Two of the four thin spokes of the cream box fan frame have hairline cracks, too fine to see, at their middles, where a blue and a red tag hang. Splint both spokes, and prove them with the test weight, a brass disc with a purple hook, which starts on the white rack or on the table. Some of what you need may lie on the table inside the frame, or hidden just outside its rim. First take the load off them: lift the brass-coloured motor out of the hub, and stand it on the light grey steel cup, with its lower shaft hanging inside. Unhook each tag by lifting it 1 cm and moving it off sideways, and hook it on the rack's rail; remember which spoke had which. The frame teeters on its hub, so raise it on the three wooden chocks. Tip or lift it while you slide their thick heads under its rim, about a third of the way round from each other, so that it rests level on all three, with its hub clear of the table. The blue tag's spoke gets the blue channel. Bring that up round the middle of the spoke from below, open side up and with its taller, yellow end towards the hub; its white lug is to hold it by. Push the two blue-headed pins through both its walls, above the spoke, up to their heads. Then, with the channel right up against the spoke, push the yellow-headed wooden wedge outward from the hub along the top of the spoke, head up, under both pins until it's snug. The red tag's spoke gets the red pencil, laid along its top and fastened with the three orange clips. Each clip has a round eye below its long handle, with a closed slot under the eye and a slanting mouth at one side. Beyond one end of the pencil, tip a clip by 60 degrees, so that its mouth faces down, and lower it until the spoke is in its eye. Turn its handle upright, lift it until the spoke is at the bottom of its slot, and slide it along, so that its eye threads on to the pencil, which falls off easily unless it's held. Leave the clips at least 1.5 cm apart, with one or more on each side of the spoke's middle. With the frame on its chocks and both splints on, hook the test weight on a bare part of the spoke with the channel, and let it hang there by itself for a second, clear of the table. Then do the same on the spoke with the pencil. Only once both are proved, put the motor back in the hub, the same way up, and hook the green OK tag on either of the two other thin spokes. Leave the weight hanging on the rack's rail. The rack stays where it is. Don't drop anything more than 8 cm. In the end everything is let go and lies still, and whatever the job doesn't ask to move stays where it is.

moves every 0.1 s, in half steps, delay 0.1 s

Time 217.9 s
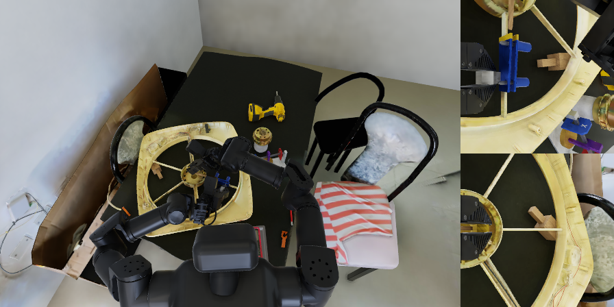C555 R442771419438575522534501594011e549709356 L483781398524570567594500467018e387738321

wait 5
R502500500
R502502500
R502502498
R502504496
R504504494
R504504494
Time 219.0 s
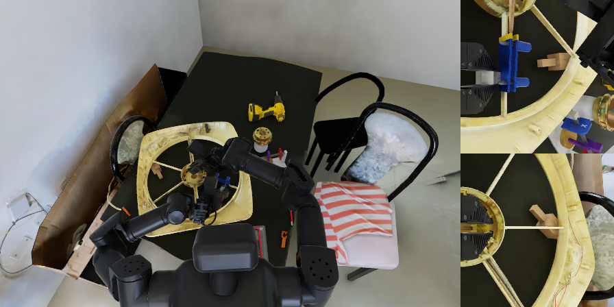C555 R444772419438576522534500594011e550710356 L483781398524570567594500467018e387738321

R504502494
R504500494
R506498494
R508498494
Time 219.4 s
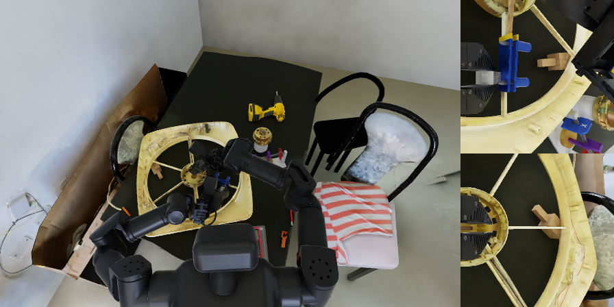C555 R445772419438575522534500594011e551710356 L483781398524570567594500466018e387738321

R504498496
L496502502
L496502502
L496500502
L496500502
L496502502
L496502502
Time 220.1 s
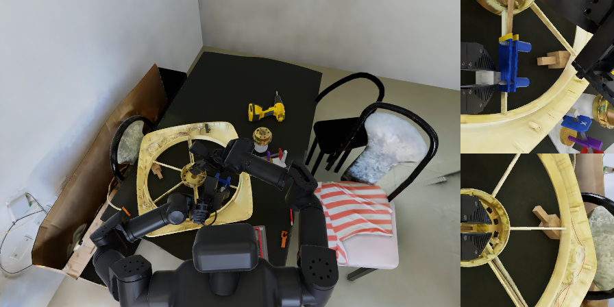C555 R445772418438575522534501594011e552710356 L484781398524570567594500466018e387738321

hold
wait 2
R502500498
R506500496
R512500497500498502490
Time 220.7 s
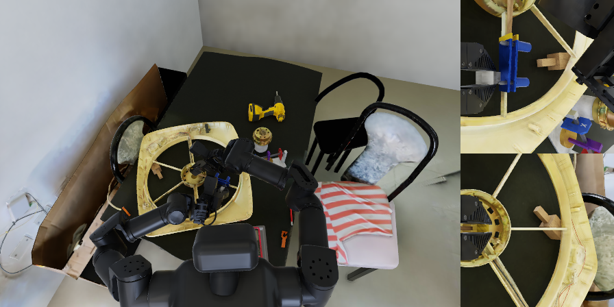C555 R446772418438575522534500594011e553710356 L483781398524570567594500466018e387738321

R514502495
R512504497
R512504497
R514502497
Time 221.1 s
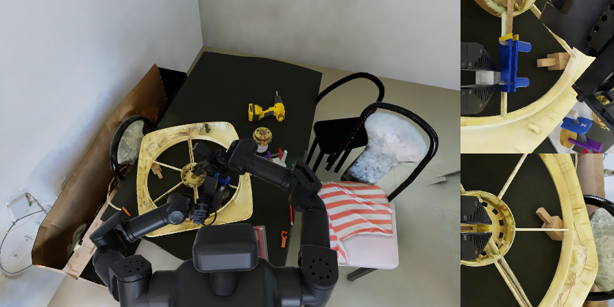C555 R448772417437575521533501594011e556711355 L483781398524570567594500466018e387738321

R512502497
R512502497
R514502497
R514502497
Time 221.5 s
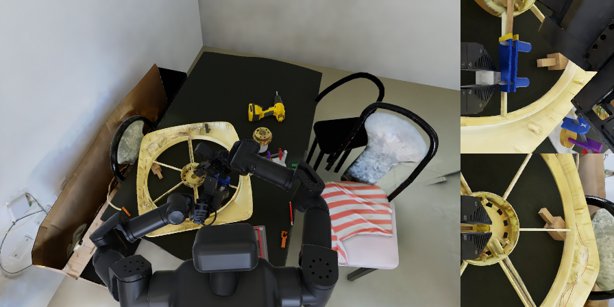C555 R450772416437575521533501594011e559711355 L483781398524570567594500466018e387738321

R514502497
R514502497
R514502497
R514502497
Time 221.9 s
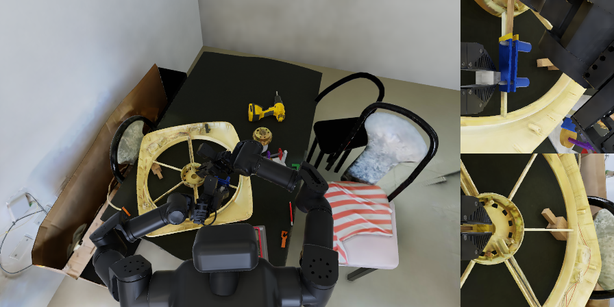C555 R453772415437575521533501594011e562711354 L483781398524570567594500466018e387738321

R514504497
R512504497
R514502497
R516504495500500498490
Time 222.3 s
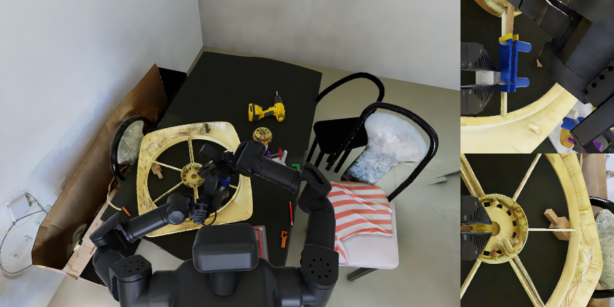C555 R456772414437575521533501594011e564712354 L483781398524570567594500466018e387738321

R514504497
R514502497
R514502497
R514504497
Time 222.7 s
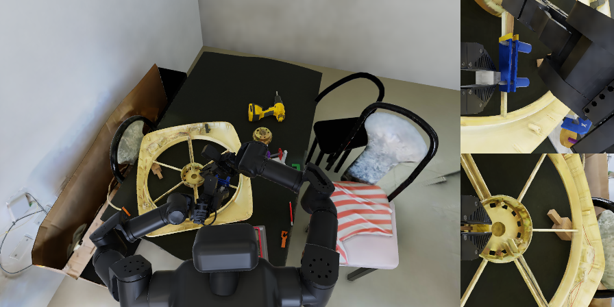C555 R458772413438575521533501595011e567711353 L483781398524570567594500466018e387738321

R514504497
R516504497498502498490
R514504497
R512502497
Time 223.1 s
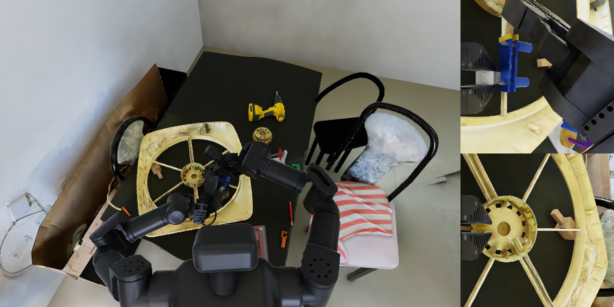C555 R460772413438576521533501594011e568712353 L483781398524570567594500466018e387738321

R514502497
R514502497
R514502495
R510502496
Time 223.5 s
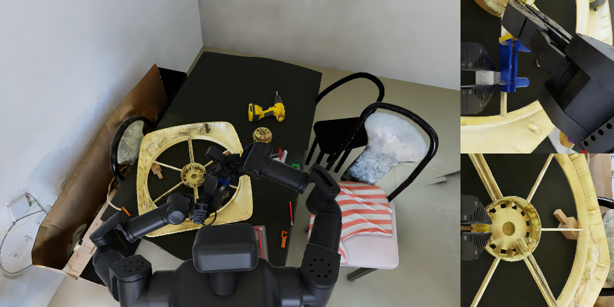C555 R462772412438576521533501594011e570711352 L483781398524570567594500466018e387738321

R506502500
R500500500 L500500500
hold
hold
